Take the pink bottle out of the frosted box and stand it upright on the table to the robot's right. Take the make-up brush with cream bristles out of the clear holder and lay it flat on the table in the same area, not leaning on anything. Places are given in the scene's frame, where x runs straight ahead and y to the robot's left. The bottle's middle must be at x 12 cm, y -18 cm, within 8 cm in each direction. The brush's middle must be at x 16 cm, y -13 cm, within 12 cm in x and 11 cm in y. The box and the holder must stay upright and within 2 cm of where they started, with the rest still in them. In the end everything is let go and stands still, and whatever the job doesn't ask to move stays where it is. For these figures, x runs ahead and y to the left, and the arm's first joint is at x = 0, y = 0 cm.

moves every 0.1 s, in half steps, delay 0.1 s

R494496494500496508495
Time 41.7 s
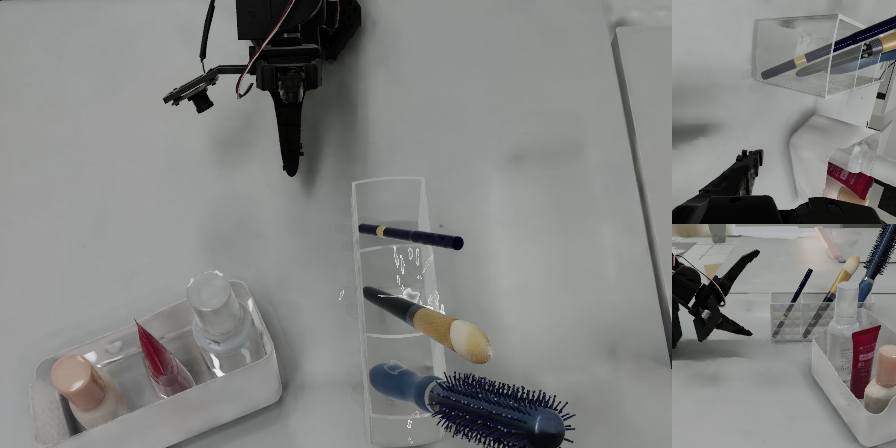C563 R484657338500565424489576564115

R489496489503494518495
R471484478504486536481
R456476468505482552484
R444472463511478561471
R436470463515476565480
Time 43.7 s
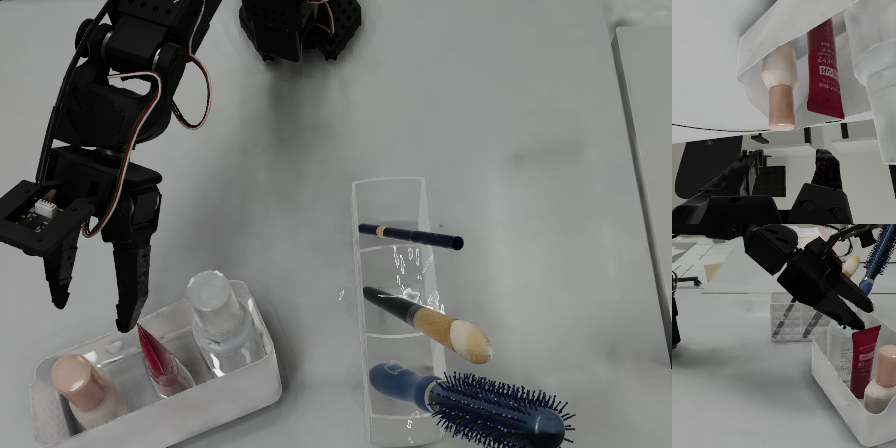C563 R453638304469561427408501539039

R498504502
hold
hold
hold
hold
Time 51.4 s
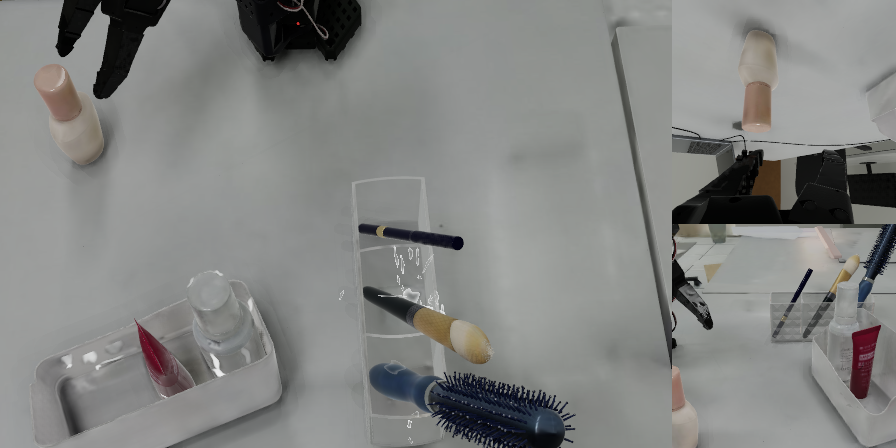C563 R446639351441564451435499576043

R564490417510438503500
R572490420508438504500
R580490428506440504500
R588490435506440504500
R595488443506440506500
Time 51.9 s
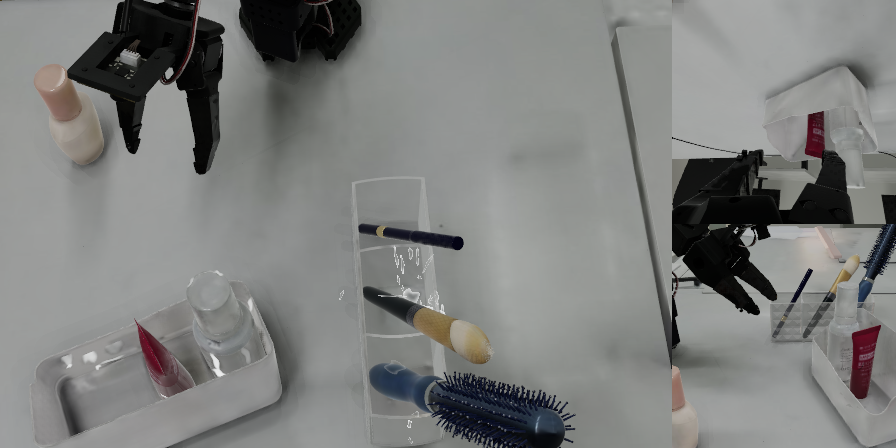C563 R464638331473570434405492531043

R601490449506442504500
R605492455504444504500
R604494459504446506500
R600496457504452506500
R599498453504456506500
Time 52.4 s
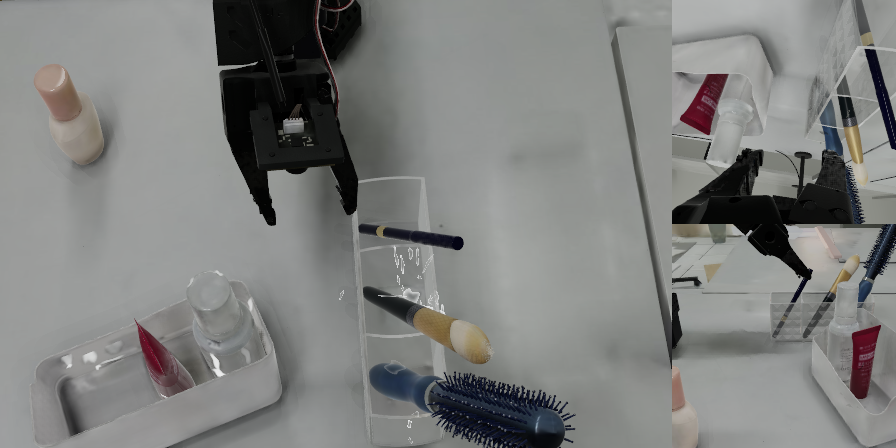C563 R490637318503573432403487481043

R593500451504462506500
R585500450504470504500
R562498465500478502500
R543496480498486502500
R522496491500492500500
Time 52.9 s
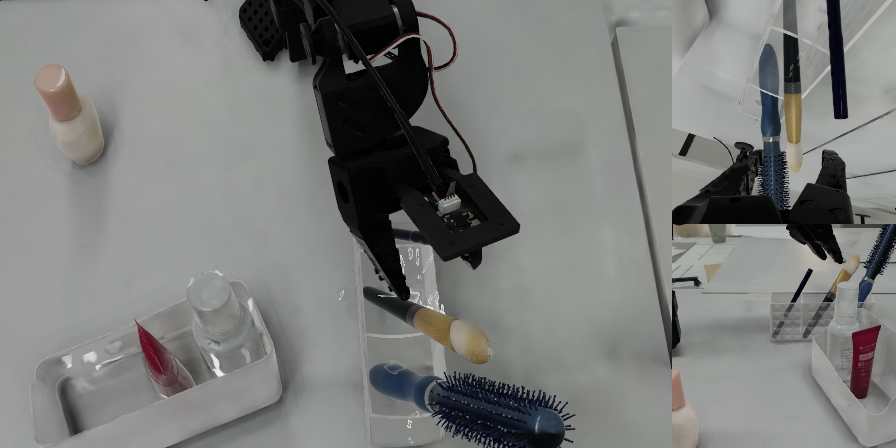C563 R509638307517576437411484457043

R512498499
R508496500
R508496502
R508498502
R508498502
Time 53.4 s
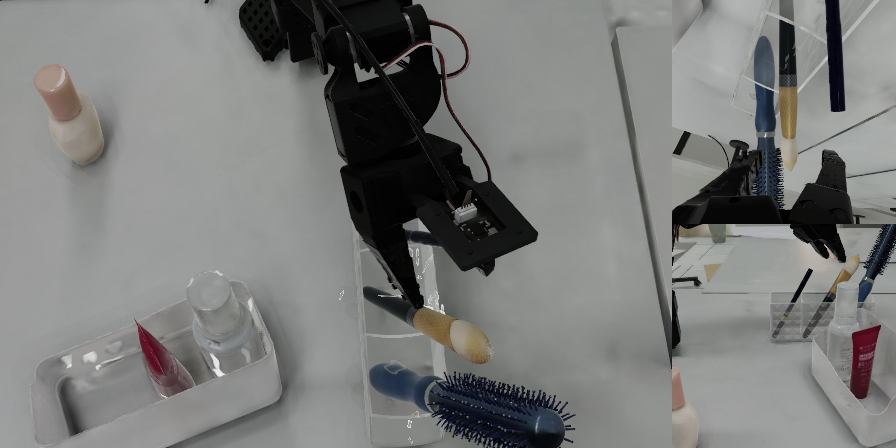C563 R510638306518576438412484455043

R506496502
R502496500
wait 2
R502508494
R503516490
R505536482498500500500
R507552474
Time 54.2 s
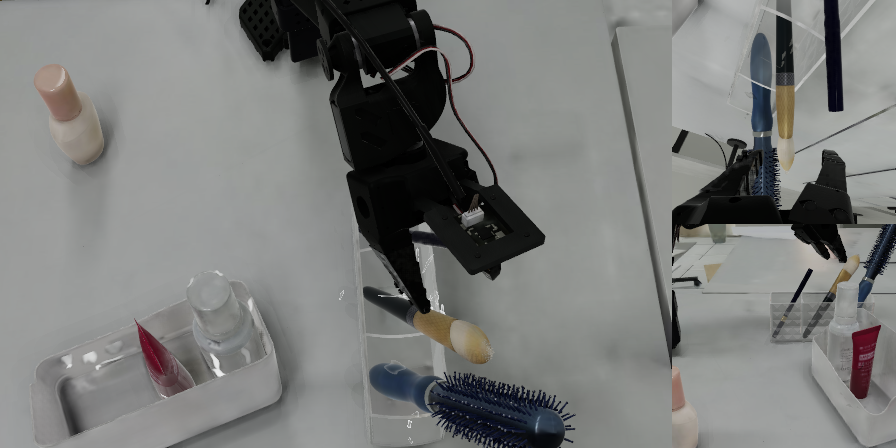C563 R511639305519575436412484455043

R509550486504498502489
R512534495502496502489
R512518501500496500487
R508512504502498500492
R504506502502498500470
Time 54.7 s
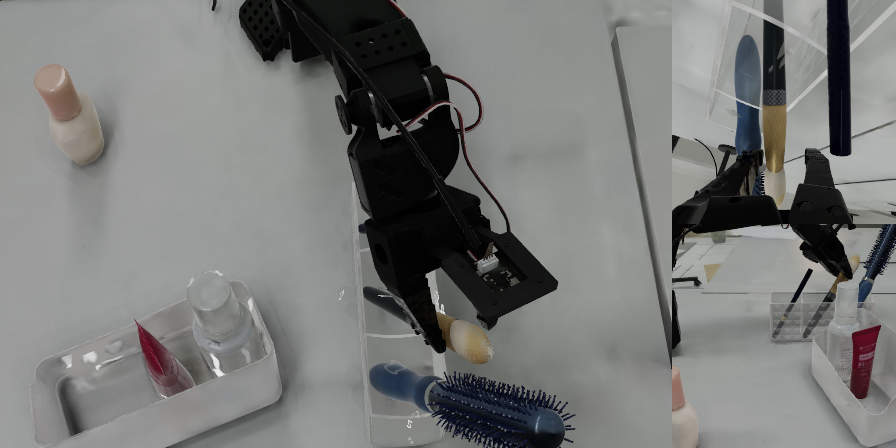C563 R514647302520575437414483453029

R502502500500500500473
R500502500500500500485
R500500500500500500488
R502490500498500500488
R502480500494500498488
R504456502488498495490
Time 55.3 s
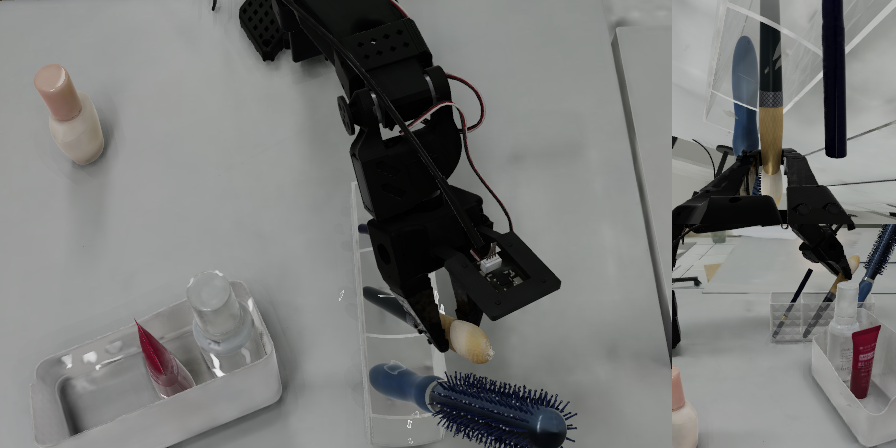C563 R514647302520575437414483452013

R508436504482498493490
R506416506476498491490
R503414510476498491490
R497418512476498493490
R495422514478500493490
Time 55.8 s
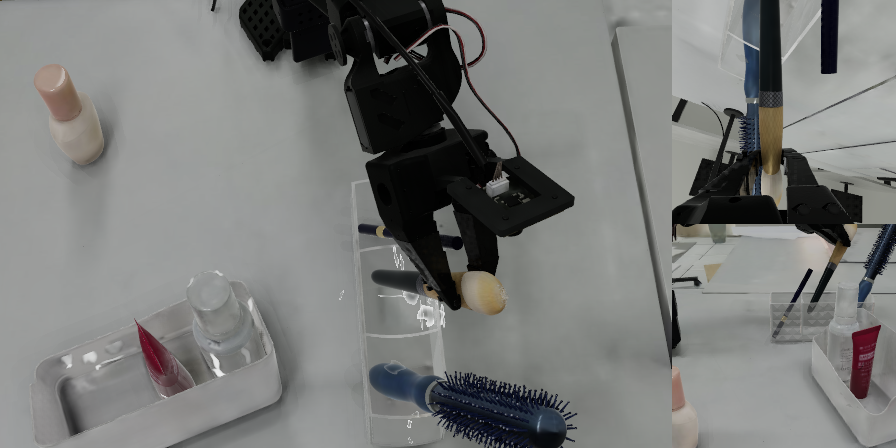C563 R515631304525564427414481453013

R495444512484500493490
R496464508490500495490
R498480504
R498488500
hold
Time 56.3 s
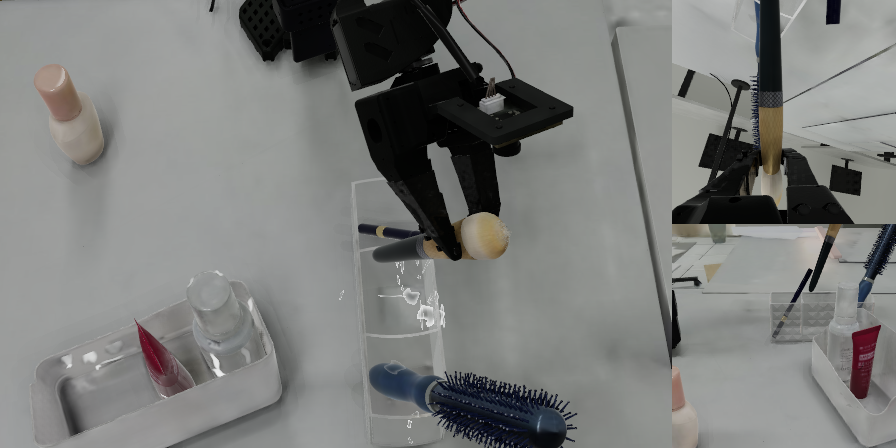C563 R515620306528556422413479455013

hold
hold
hold
R484498503502506498490
R468500504506512500490
R431500514516526499490
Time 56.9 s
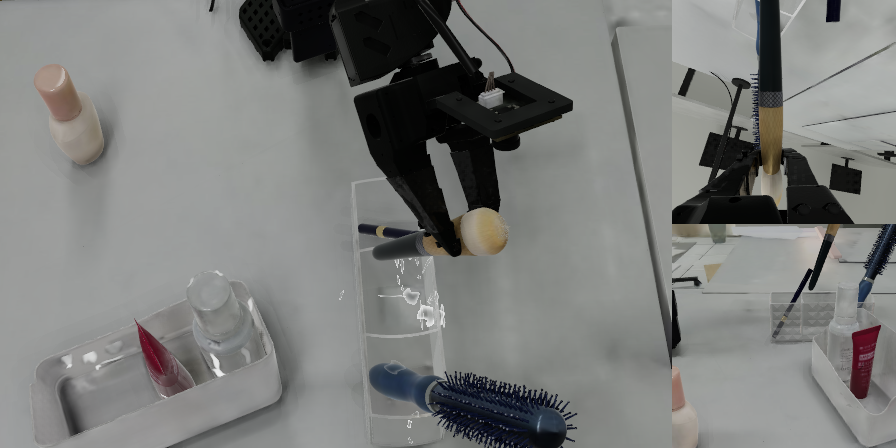C563 R514620307527556422413480455013

R399500523522540497490
R388504532526546495490
R390514538530548496490
R394532538534552492490
R400548537537554490490
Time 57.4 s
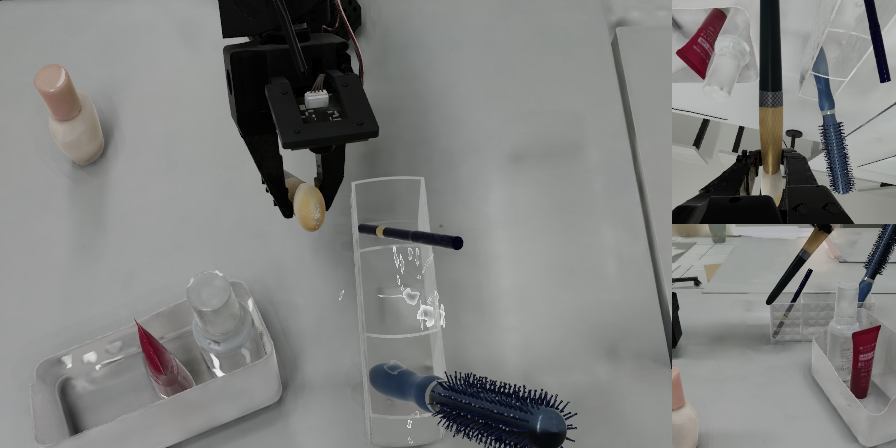C563 R489623314502574433402488484013

R408566537541550490490
R412570537541550488490
R418576544541552484490
R421580548543552480490
R429584552543550478490
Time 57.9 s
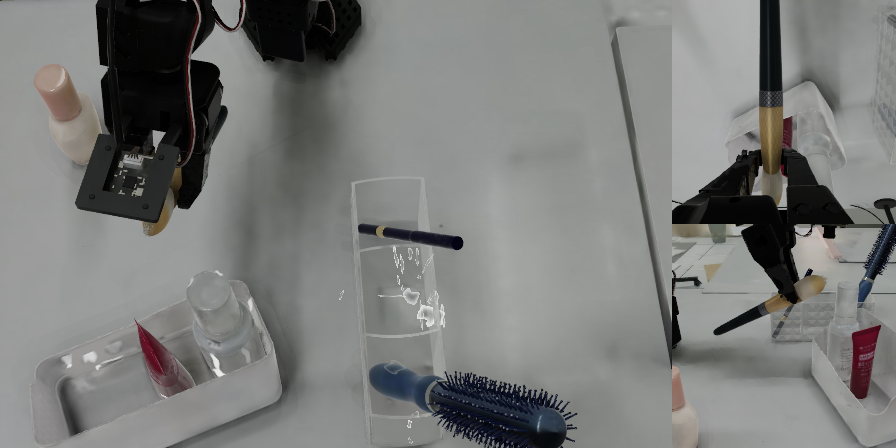C563 R466639324488593465403496524013

R435584555541550476490
R457596550546542472490
R476604545548532470490
R493584528533518480490
R495560514517512491490
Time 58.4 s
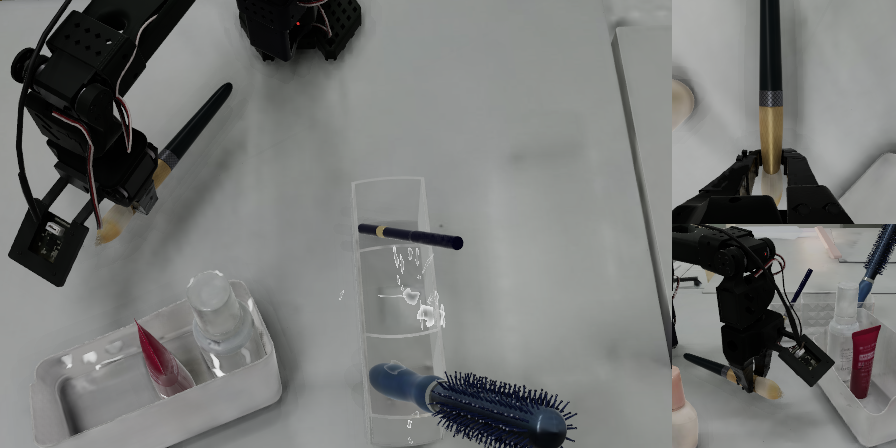C563 R455664336505600508416500553013

R496534504504506498490
R498520504
R498510506502506500520
R496508508502506498520
R496504508502506498516
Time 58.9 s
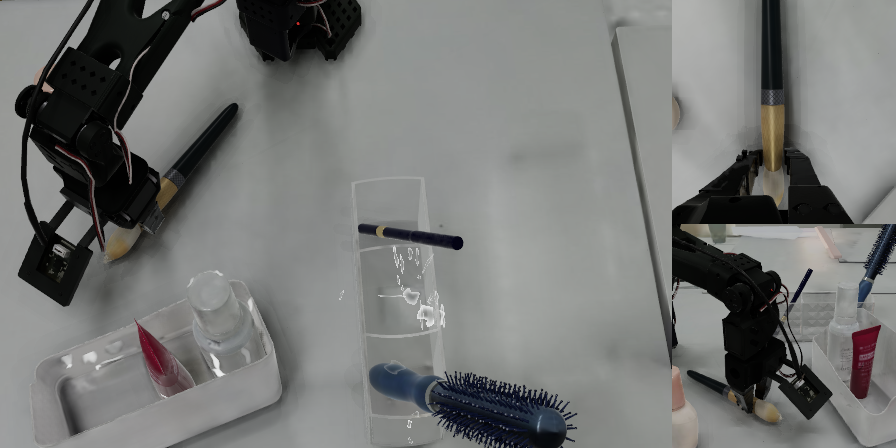C563 R454669336506599510417499555022

R496504506502506500500
R498504504
R498504504
R498504504
R498504504
